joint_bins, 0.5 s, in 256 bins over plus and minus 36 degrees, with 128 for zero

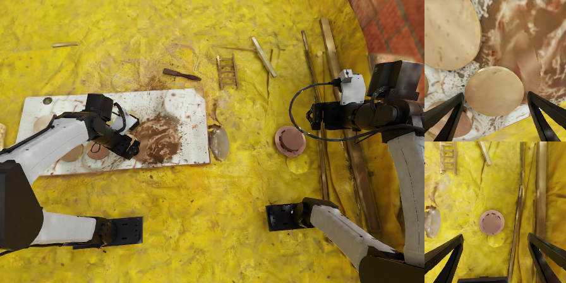R joints -13 68 66 -61 -5 -12, 273 -359 213, 46 -2 -89, 0 -100 2, 98. L joints -6 98 52 -40 3 27, 286 271 20, 7 -6 -100, -54 -84 1, 97. Camera 59 -8 719, 30 -5 -95, -8 -100 2

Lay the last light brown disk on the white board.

128 128 128 128 128 128 255 159 62 158 74 132 97 255
